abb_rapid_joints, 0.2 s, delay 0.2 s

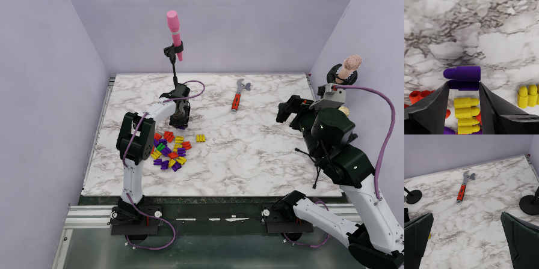R joints 33 45 73 -38 35 17, 242 -251 403, 99 -4 -15, -7 -98 -18, 87. L joints -22 121 91 -41 -3 -13, 414 139 34, 33 -7 -94, -16 -99 2, 36. Camera -174 46 947, 51 -1 -86, -1 -100 0
T_ROB_R: MoveAbsJ [33.4,45.4,72.6,-38.3,35.1,17.4], vmax, fine, tool0;
T_ROB_R: g_MoveTo 87.0;
T_ROB_L: MoveAbsJ [-22.5,121.3,91.1,-40.7,-3.0,-12.9], vmax, fine, tool0;
T_ROB_L: g_MoveTo 35.8;

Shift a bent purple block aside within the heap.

T_ROB_L: MoveAbsJ [-22.4,122.1,90.2,-39.1,-3.5,-11.9], vmax, fine, tool0;
T_ROB_L: g_MoveTo 21.1;
